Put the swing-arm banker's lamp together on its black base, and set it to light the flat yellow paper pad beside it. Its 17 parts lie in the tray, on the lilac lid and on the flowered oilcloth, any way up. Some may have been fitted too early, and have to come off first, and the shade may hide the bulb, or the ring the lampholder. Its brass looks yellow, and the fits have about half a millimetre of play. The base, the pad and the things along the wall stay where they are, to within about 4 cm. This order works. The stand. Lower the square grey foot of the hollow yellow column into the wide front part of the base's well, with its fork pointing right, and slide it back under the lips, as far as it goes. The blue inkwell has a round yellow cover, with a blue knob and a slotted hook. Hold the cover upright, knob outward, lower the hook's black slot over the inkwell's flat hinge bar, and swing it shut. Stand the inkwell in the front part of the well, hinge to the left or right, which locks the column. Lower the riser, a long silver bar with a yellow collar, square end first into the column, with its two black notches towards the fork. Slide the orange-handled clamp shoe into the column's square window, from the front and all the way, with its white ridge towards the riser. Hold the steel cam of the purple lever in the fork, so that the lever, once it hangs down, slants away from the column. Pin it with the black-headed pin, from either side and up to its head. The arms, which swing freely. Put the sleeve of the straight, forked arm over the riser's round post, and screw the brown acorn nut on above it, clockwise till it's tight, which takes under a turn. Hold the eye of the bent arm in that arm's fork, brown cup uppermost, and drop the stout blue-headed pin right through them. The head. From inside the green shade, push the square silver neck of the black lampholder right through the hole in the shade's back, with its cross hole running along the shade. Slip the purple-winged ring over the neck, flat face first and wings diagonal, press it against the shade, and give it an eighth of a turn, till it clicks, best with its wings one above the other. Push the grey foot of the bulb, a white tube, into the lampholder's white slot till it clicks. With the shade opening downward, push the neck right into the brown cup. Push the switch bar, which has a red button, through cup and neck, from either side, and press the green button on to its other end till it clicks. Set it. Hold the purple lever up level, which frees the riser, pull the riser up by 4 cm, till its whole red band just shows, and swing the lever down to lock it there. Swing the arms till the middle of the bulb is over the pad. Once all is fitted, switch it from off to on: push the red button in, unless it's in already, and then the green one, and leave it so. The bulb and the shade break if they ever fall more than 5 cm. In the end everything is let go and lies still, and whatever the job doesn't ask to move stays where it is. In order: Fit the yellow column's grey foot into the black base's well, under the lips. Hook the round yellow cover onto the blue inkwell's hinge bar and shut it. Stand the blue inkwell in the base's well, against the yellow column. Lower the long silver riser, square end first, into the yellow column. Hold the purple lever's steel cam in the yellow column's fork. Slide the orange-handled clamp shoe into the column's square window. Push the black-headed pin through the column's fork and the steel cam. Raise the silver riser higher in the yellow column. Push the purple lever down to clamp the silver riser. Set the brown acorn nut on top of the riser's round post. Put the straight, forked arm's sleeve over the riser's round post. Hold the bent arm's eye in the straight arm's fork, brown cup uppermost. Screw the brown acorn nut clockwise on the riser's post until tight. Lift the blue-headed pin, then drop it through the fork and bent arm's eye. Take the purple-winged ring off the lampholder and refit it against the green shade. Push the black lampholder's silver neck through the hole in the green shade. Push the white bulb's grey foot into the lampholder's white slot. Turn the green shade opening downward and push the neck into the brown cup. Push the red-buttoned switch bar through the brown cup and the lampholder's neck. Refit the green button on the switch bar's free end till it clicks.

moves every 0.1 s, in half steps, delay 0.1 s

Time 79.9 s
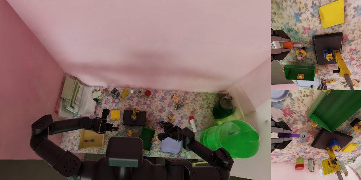C567 R553831319455570556481432570013e615734237 L466820304557582499581443484018e371724280

R469492520525502503490 L548492520494494475490
R463488528534504503490 L555494527494492466490
R453490527535504504490 L554500531496492462490
R455490528535504504490 L548506528496494462490
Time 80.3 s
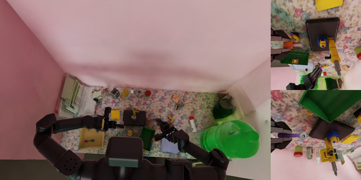C567 R546828325456555571484417554013e612740237 L478817308575567500566426490018e374728282

R458490531537504503490 L541514530496496465490
R458490531535504501490 L540516531494496463490
R456490530534506503490 L538520532494496463490
R458490531535506504490 L537522531494498463490
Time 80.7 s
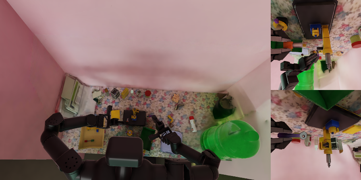C567 R537825333458530586487405527013e604752237 L487818316592540501540408495018e383737287

R458492531535504504490 L538522530496498462490
R460492531535504501490 L537520528496498465490
R476494521521504501490 L524518513497498480490
R476496513510502501490 L523516514497498483490
